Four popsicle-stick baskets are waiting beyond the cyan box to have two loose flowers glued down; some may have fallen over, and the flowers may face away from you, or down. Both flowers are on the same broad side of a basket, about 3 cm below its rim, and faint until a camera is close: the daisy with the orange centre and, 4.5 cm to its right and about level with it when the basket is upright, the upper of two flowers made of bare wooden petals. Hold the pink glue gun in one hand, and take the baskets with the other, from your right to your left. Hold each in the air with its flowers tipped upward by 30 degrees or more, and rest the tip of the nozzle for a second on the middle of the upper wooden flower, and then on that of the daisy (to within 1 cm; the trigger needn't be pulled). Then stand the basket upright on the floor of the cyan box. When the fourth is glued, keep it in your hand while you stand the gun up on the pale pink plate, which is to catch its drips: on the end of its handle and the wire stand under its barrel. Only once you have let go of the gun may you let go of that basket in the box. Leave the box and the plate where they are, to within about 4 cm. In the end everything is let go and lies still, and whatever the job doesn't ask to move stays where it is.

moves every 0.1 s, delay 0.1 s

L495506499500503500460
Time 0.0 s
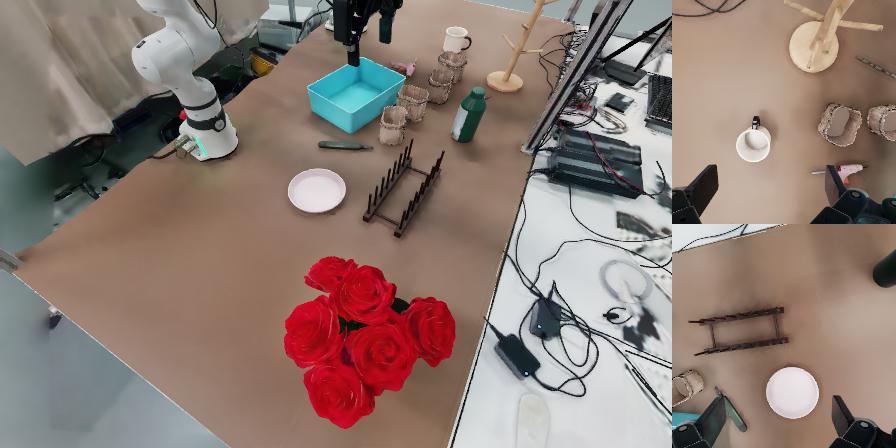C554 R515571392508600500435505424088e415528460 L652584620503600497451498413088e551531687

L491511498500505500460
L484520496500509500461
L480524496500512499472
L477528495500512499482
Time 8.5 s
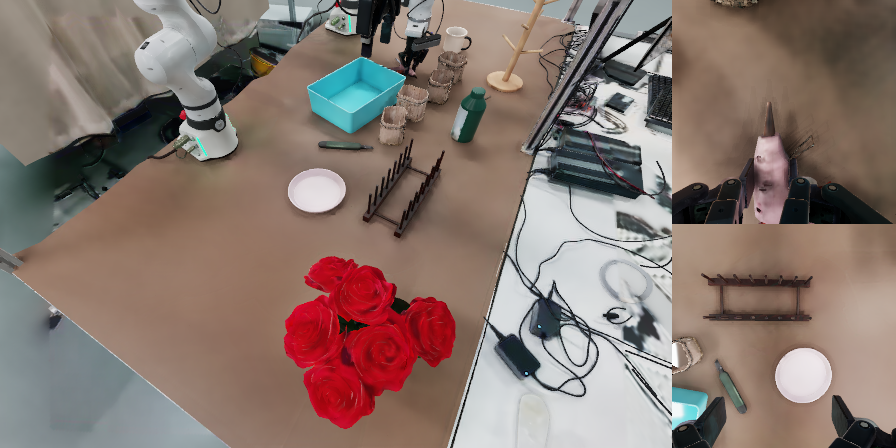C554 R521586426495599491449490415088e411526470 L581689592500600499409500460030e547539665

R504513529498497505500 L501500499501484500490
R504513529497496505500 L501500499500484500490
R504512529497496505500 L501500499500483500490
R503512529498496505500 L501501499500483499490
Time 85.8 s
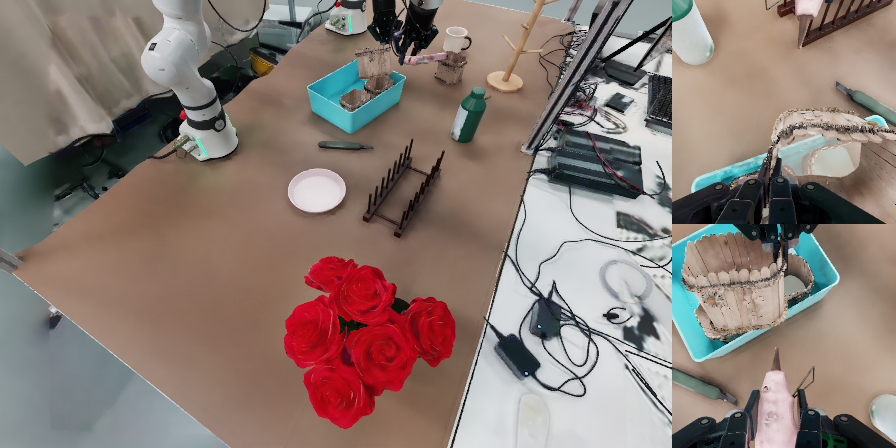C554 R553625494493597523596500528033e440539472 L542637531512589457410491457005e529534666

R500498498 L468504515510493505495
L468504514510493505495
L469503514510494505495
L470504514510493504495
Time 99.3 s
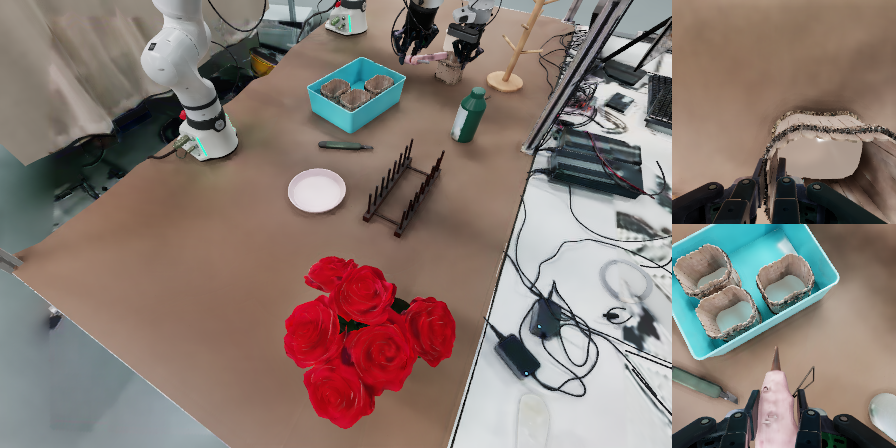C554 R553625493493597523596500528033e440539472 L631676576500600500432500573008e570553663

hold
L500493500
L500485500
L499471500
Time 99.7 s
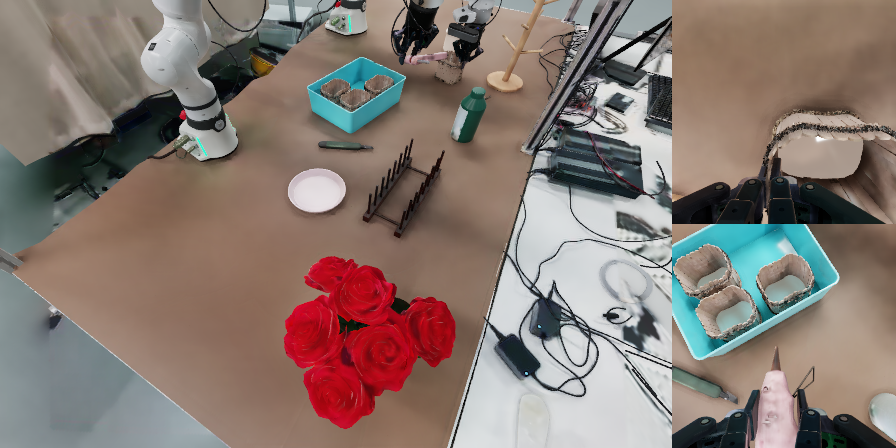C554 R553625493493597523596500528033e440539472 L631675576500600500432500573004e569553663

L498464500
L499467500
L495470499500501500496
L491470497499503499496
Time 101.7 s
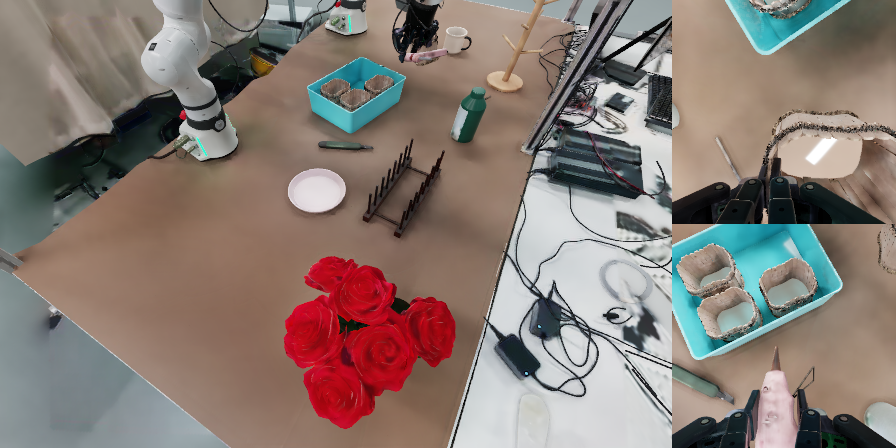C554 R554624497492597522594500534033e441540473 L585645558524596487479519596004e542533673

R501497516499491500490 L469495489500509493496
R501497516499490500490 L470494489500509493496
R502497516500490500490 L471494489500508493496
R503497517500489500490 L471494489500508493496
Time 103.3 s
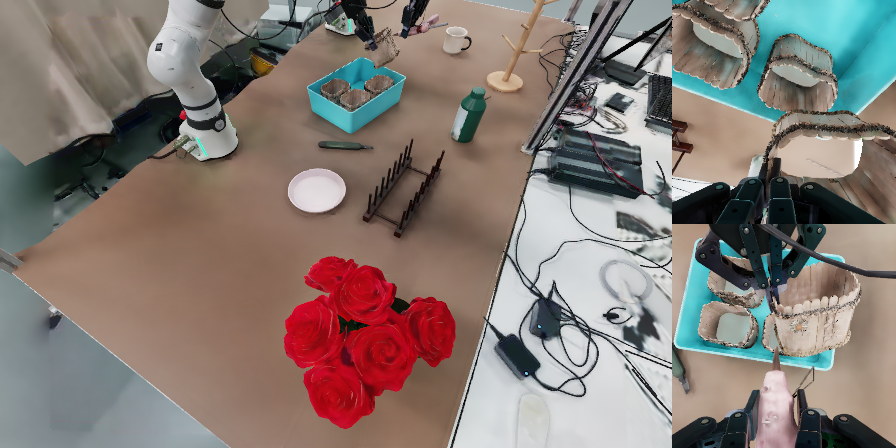C554 R557620527480597513557500582033e456555484 L533637539551581472537508593004e527535664

R498499506500496500490 L490498494501503497496
R499500504500497501490 L490498494501503497496
R498502506500497501490 L491497494501503497496
R498501508500497500490 L487497494501503496496
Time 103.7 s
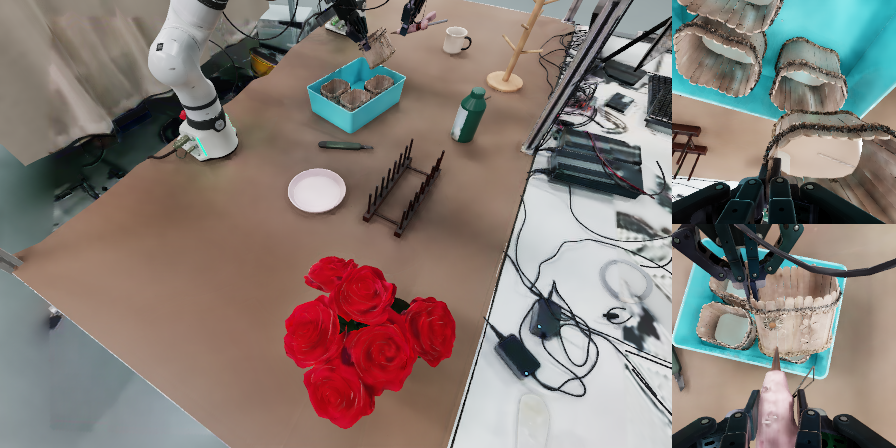C554 R556620530479597513552500586033e457557486 L527636536554579470543505590004e526537661

R498500506500497499490 L489497496501502497496
R499499502 L496498497
R498501501 L497498497501501499496
R498502503 L495498497501502498496
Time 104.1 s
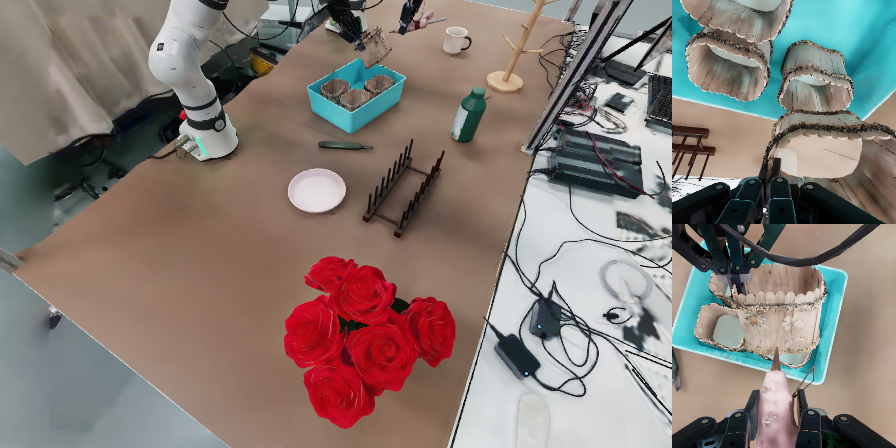C554 R555620532479597512549500587033e457557487 L523635535555578470545502589004e524538659

R497502504500499500490 L493498497
R496502503 L494498497501501498496
R496502503 L495498497501501498496
R497501502500499500490 L496499497
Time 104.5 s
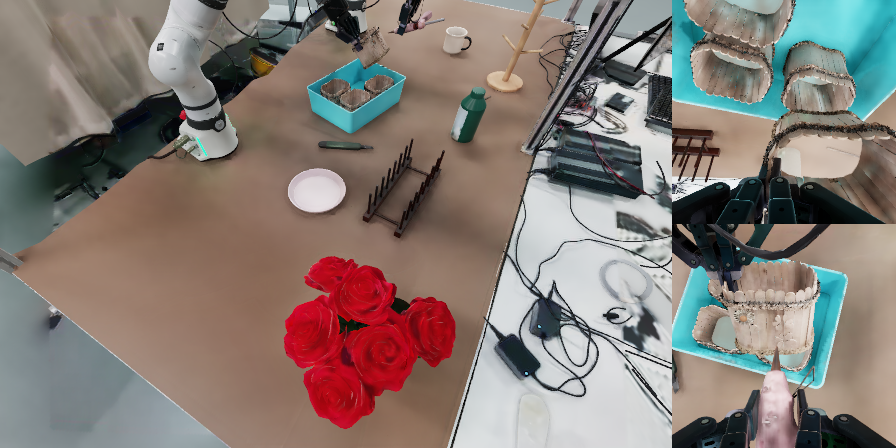C554 R554621533479597512548500587033e457557487 L521635534556577469547500588004e524538658

L498499499
L501499499
hold
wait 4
R496504502
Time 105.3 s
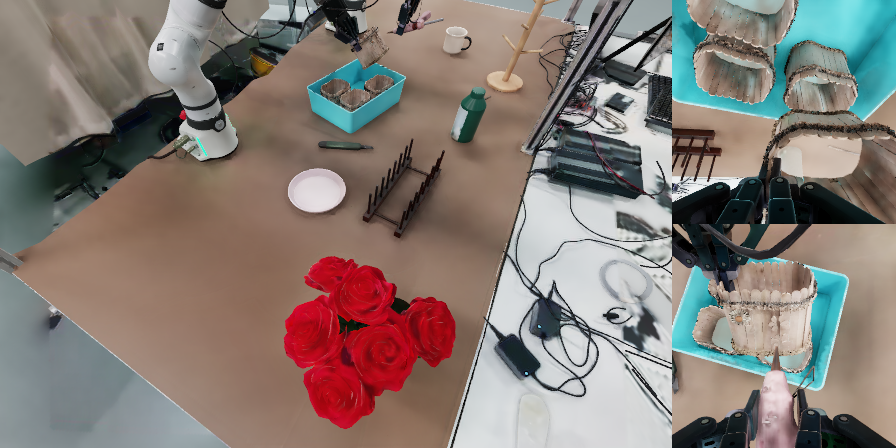C554 R554621534478597512548500588033e456556487 L520634533557576469548500588004e523539658

R492509504
R494507504
R494505503
R494504503
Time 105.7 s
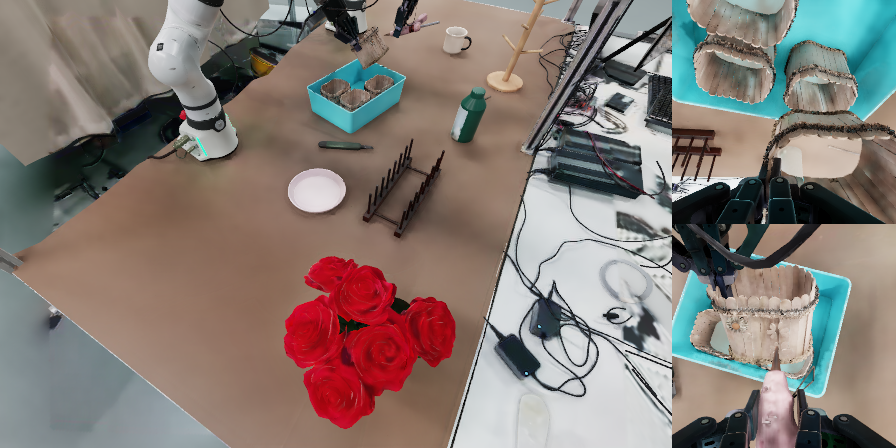C554 R551623535478597512547500588033e455554486 L520634533557576469548500588004e523539658

R493506503
R494506503
R495504502
R497503502
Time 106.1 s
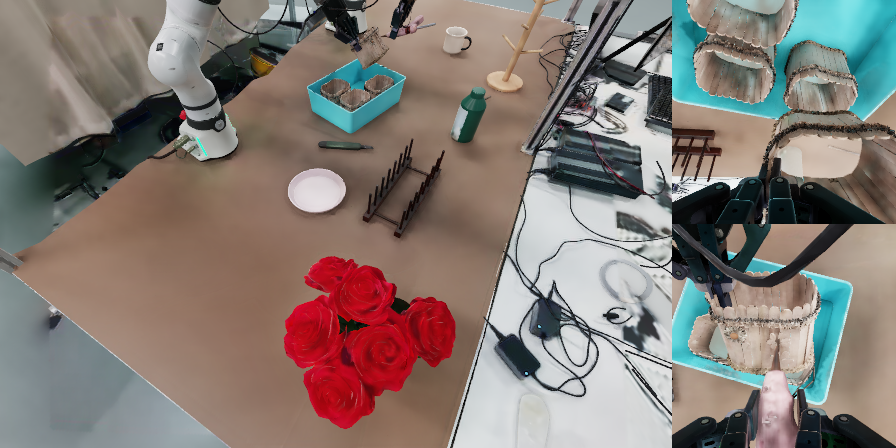C554 R549625536478597512547500588033e453551486 L520634533557576469548500588004e523539658

R496502502
R495503503
R496502502
R499501501
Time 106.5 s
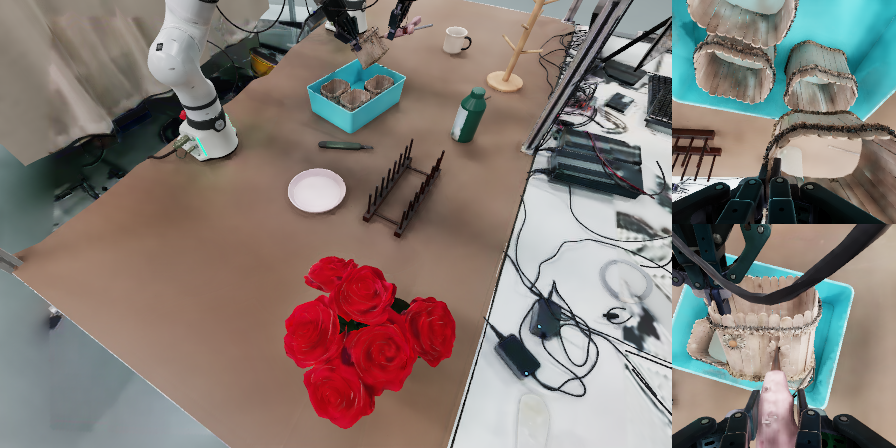C554 R547626537478597512547500588033e452550486 L520634533557576469548500588004e523539658

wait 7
R499501500
R498501501
R498501501
hold
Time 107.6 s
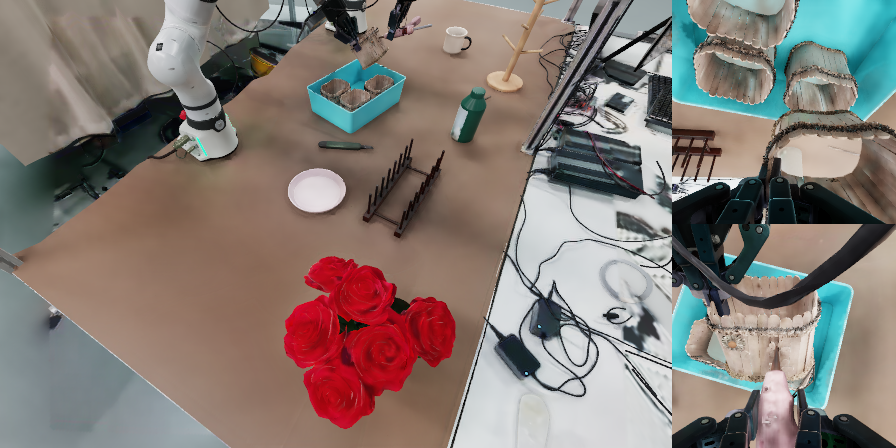C554 R547626538479597512548500588033e451549486 L520635533557576469548500588004e523539657

hold
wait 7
R503498497
R507496493
R502495484
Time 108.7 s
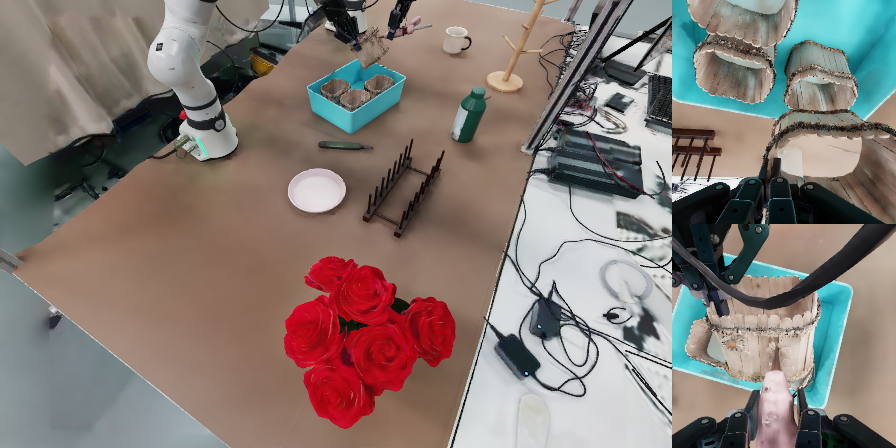C554 R547626537479597512548500588033e451549485 L520634533557576469548500588004e523539658

R496496479 L498502501
R493496481 L497502501
R493497489 L498501501
R493501493
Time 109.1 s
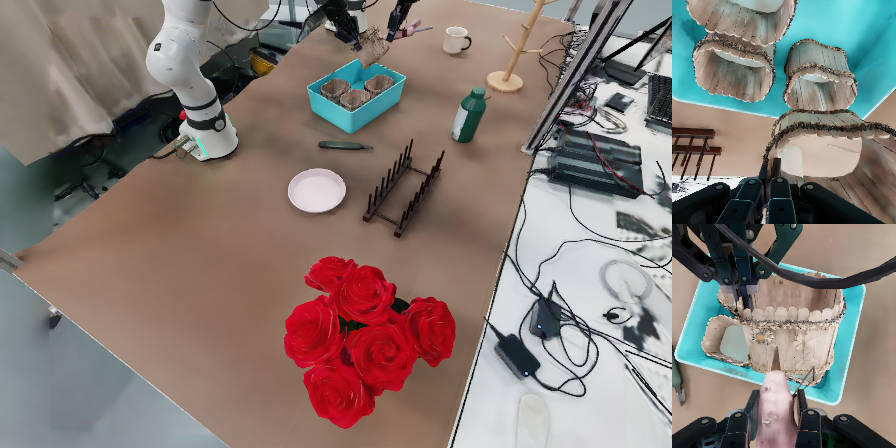C554 R545624531478597512548500588033e449546483 L520634533557576469548500588004e523539658

R494501493
R495499493
R496499495
R497501498
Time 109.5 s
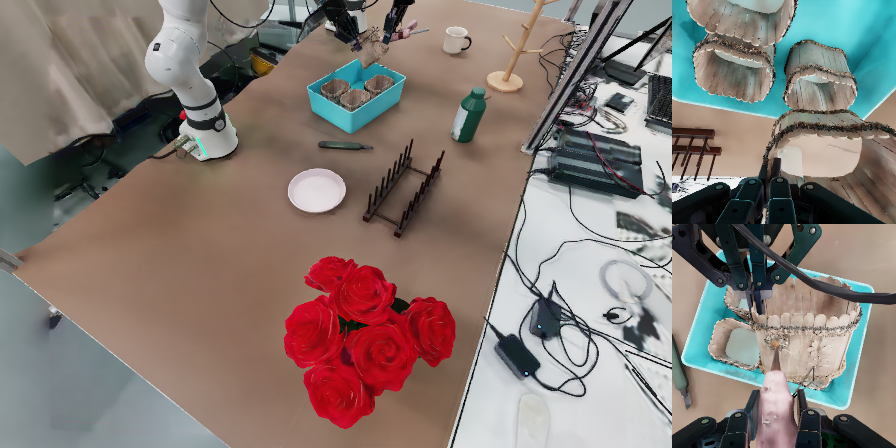C554 R542625528478597512548500588033e445543482 L520634533557576469548500588004e523539658

R497502501
R497501502
R498499500
L502499499
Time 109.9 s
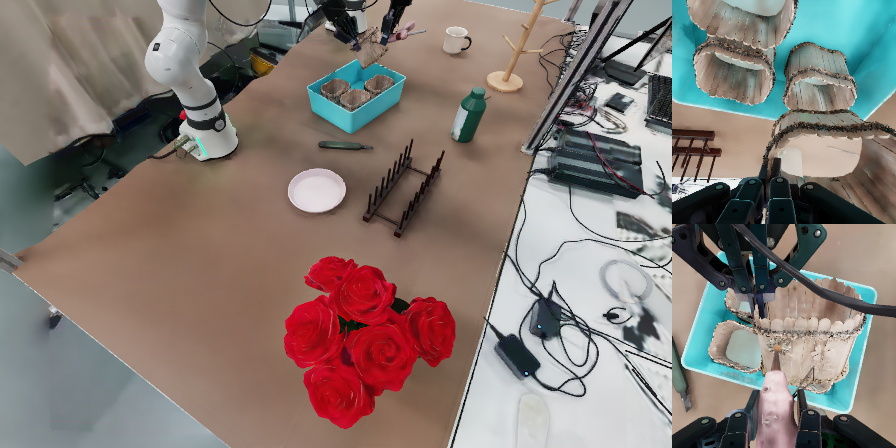C554 R541626529478597512548500588033e444542481 L520634534557576470548500588004e523539658

L502499499
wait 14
R503498497
R507496493499500501490
R506498481496503502490 L499501503502501502496
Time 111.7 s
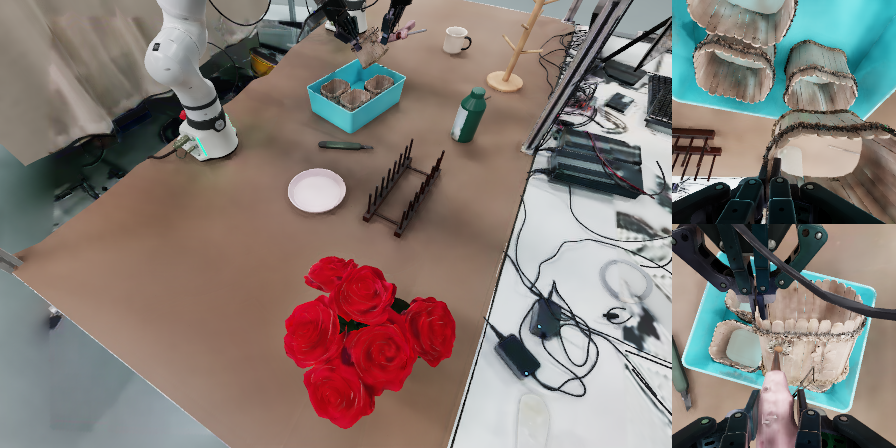C554 R541625528478597512548500588033e444542481 L520634533557576469548500588004e524539658

R505501470493506503490 L495503507504502504496
R495506467492507503490 L494504511506503507496
R488508470492507504490 L494504513508503509496
R484510470491507504490 L494505513508504510496
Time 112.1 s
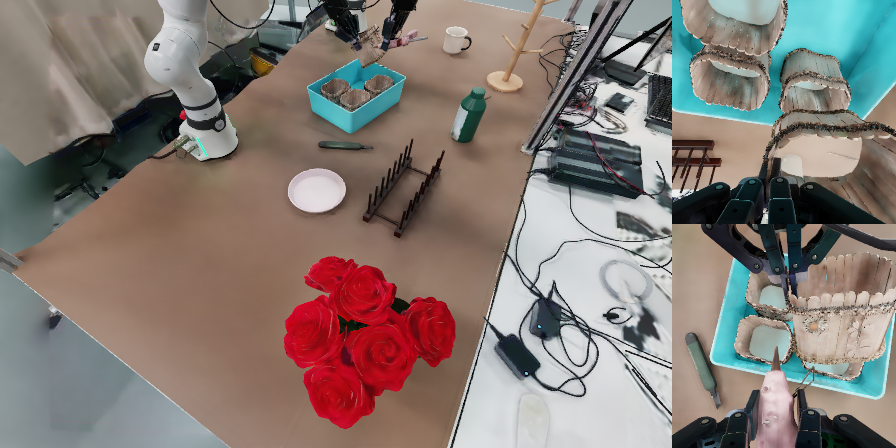C554 R539627517473596506555511583033e445543480 L520634536552581473551497586004e525538659

R485509469491508503490 L494504513508504510496
R485509469491508503490 L493505514507504510496
R483510469491507503490 L493504514507504510496
R485510472492506503490 L493504512507503509496
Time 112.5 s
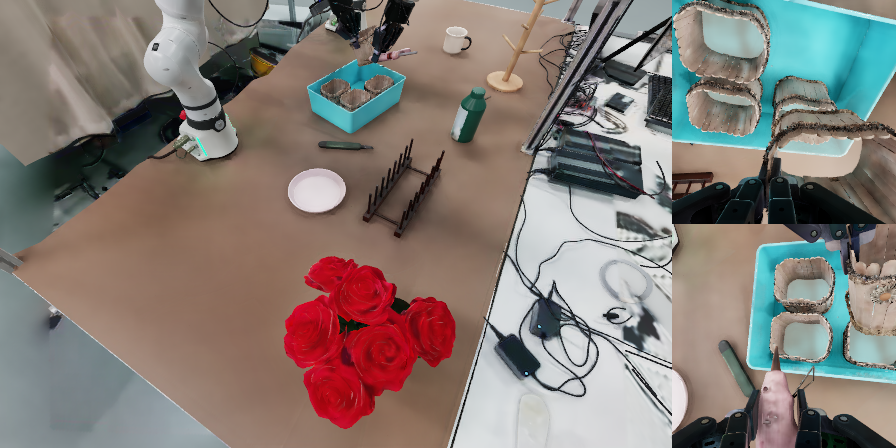C554 R531631505467594497563524574033e442540479 L519636540539590480556494583004e527536662

R485509472492507503490 L493504512507503509496
R485509470491507503490 L493503512507504509496
R485509471491506503490 L494503513507504509496
R485509472491506503490 L494503513506504510496
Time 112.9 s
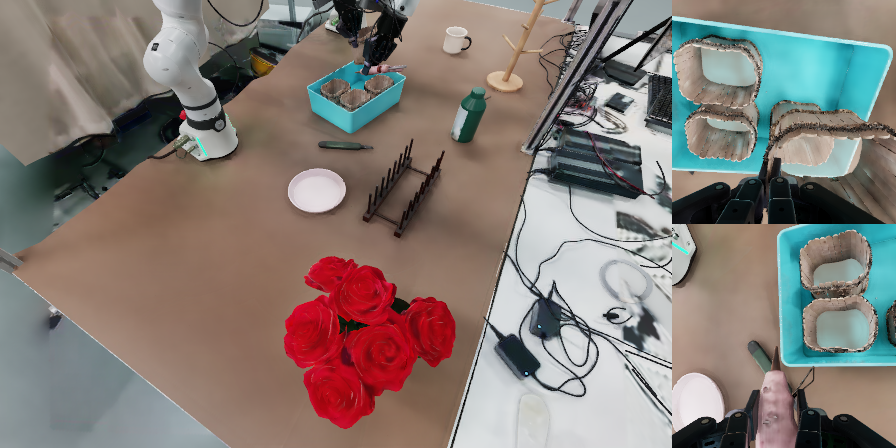C554 R524635494460591490568537564033e440539478 L517637545527595487561493579004e529535664

R484509470490507503490 L492504513506504510496
R486509471491506503490 L493504512506503509496
R486509472491505503490 L494508511506503509496
R485509471490506503490 L493511509506504510496
